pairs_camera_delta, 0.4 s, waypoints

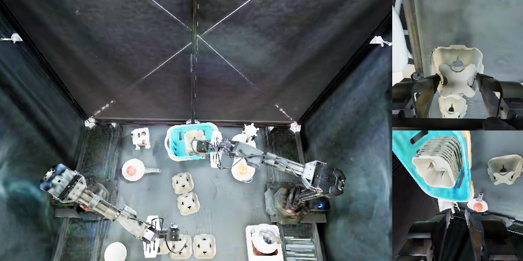R 23 87 1090, -62 8 78, -8 98 -17, 23. L -164 461 1031, 14 52 84, -3 -85 53, 57. Camera 1254, 2 -44 -90

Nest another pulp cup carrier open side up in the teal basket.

R: position x=+10 y=+72 z=-35 rotation rx=-1.6 ry=-22.1 rz=+8.3 grip=-1 | L: position x=+32 y=-107 z=-36 rotation rx=-6.5 ry=+27.9 rz=-14.7 grip=-35
